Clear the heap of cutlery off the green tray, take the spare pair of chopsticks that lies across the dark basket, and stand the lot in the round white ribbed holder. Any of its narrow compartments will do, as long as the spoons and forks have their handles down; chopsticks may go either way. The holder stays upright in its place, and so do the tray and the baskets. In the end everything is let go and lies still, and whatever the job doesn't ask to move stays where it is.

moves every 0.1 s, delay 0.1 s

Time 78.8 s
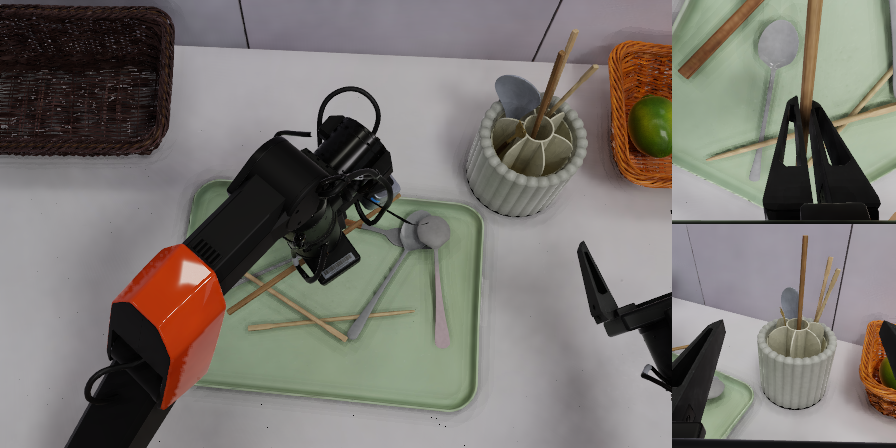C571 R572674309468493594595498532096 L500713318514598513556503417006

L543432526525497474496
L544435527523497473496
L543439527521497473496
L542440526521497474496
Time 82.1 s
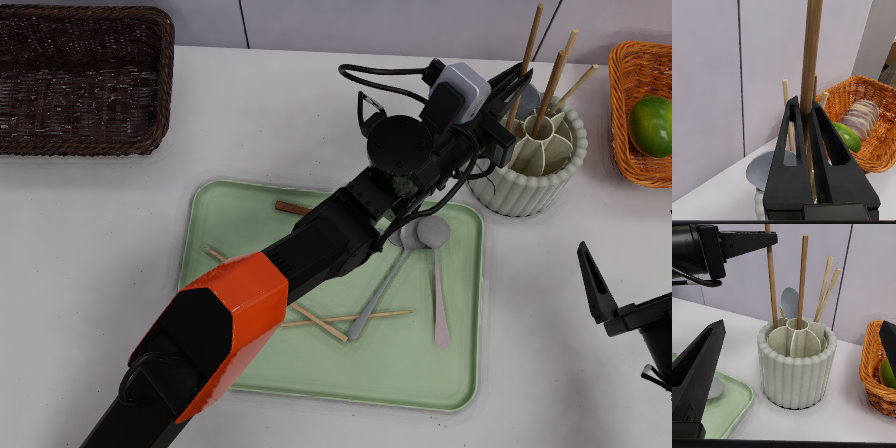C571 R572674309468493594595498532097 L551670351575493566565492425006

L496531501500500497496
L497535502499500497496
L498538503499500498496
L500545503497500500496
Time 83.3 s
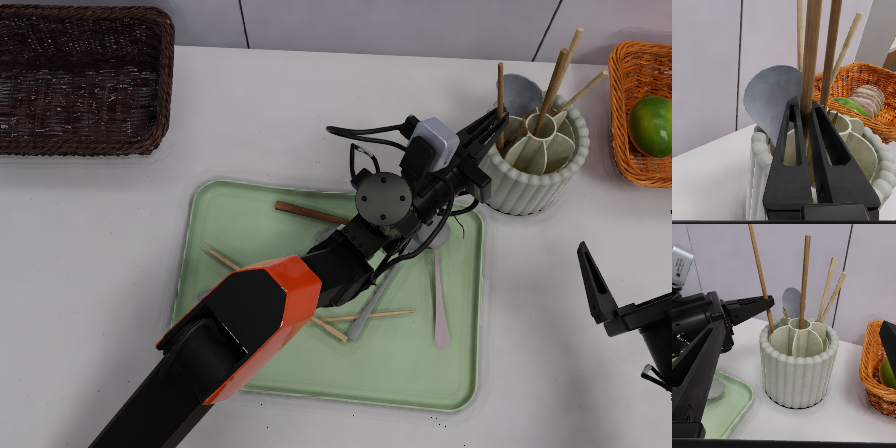C571 R572674309468493594595498532097 L550691350574485566564485425006

L499502501
L499502501
hold
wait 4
L500499501500500500519
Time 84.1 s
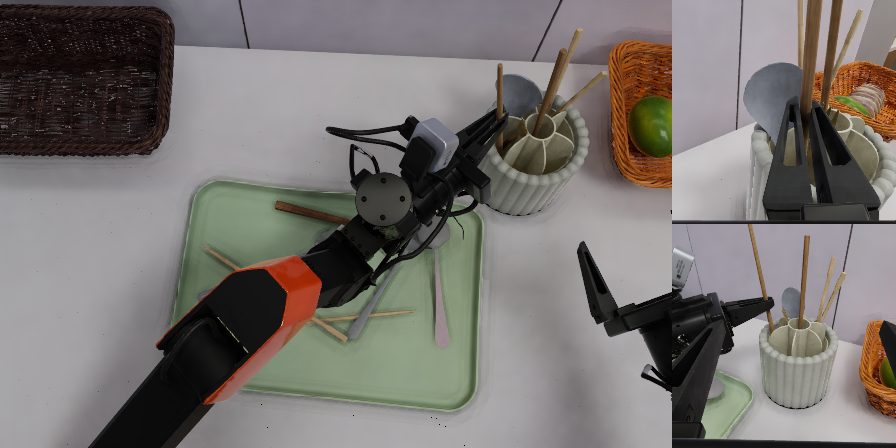C571 R572674309468493594595498532097 L550691350574485566564485425006

L500499500500500500519
L500499500500500500513
hold
L501498499
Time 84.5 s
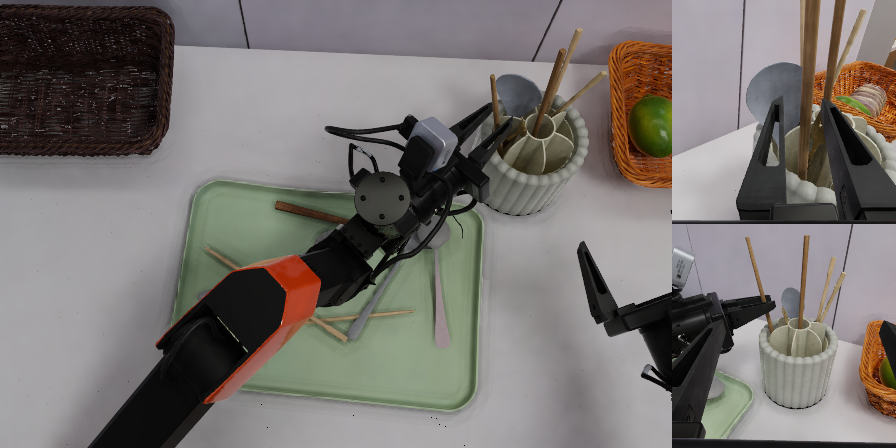C571 R572674309468493594595498532097 L550692350573485566565485425023

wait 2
L493496493
L486493486
L473485475500500507500
L464474467501499513500
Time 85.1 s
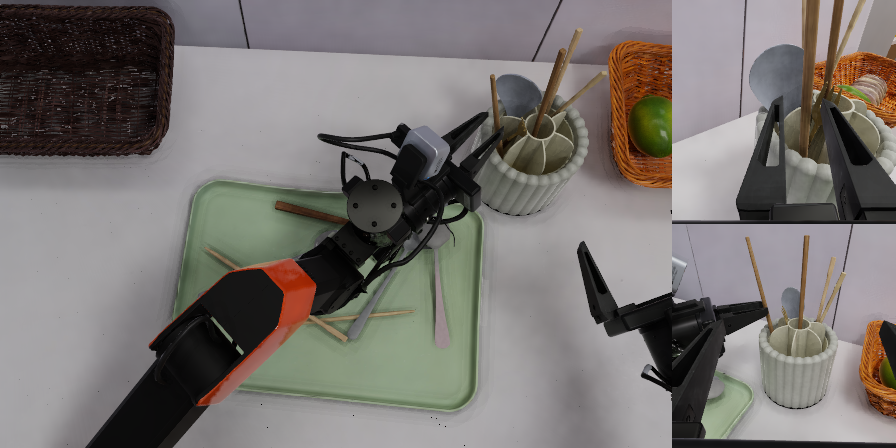C571 R572674309468493594595498532097 L547694347574490567565487426023

L462475467501500521500
L464481471501501527500
L466491475500502530500
L467496477500504530500
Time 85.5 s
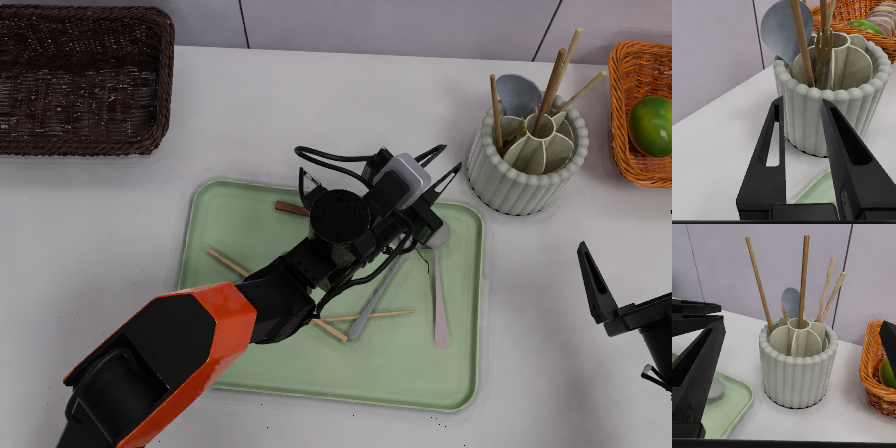C571 R572674309468493594595498532097 L533694337573516566565511425023

L469499478499506528500
L471502479498506527500
L472503480498508527500
L473504481497510527500
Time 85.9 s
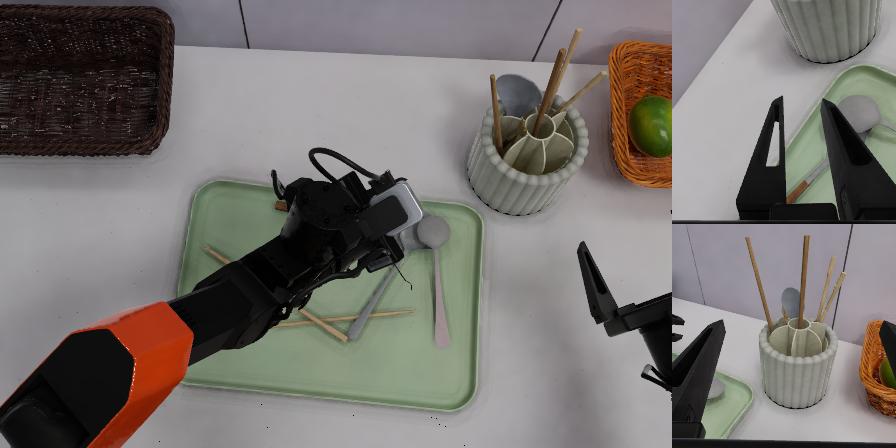C571 R572674309468493594595498532097 L521700328565549559547536419023

L473505482496511526500
L474506482495512525500
L473510481494514526500
L472512481493515526500
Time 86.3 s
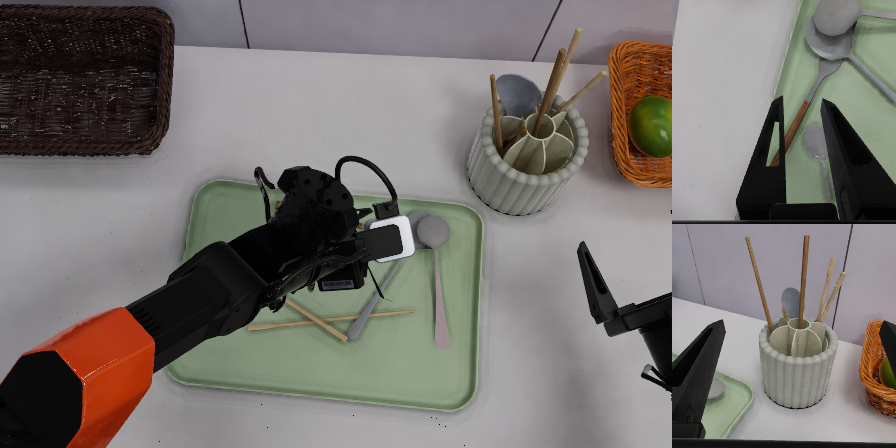C571 R572674309468493594595498532097 L510704320549574545515544412023

L472515481490516525500
L473519481489517525500
L473523481487519525500
L473524481485520524500
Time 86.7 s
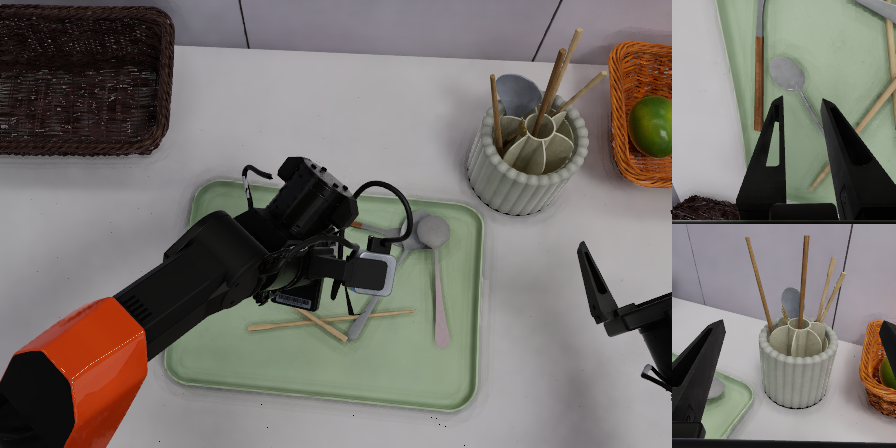C571 R572674309468493594595498532097 L498709312528592526476533409023

L477523484485517520500
L480523486486515517500
L485519490489512512500
L490514494491508508500
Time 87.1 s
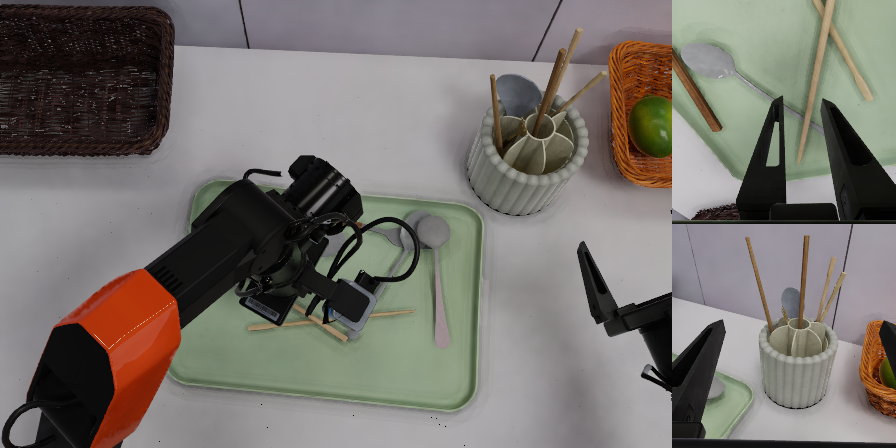C571 R572674309468493594595498532097 L489716305506600506448508415023

L495507498495503504500
L499504500
L500502500
hold
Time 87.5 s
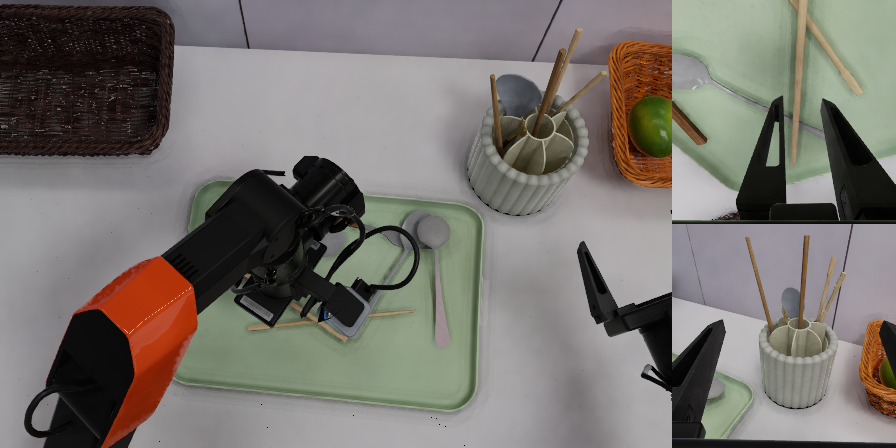C571 R572674309468493594595498532097 L487719304500600500444500417023

hold
L500509501
L499518501
L498521499
L498519499
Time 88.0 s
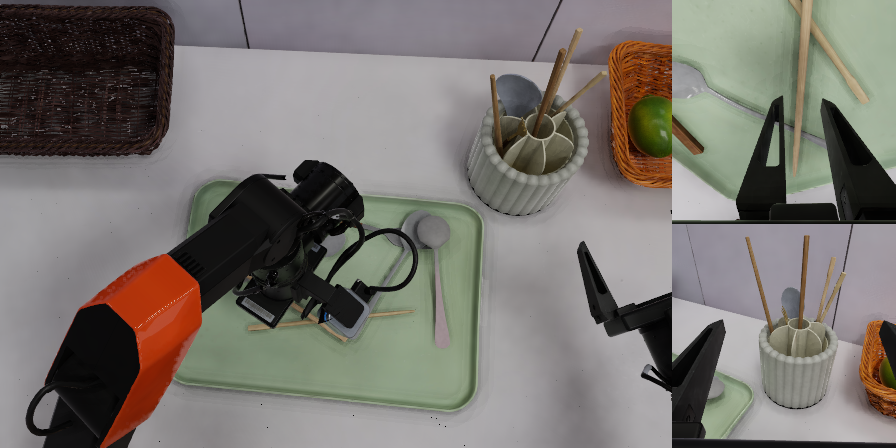C571 R572674309468493594595498532097 L487723305500600500444500417023

L499516499
L499514499
L499513499
L500511500
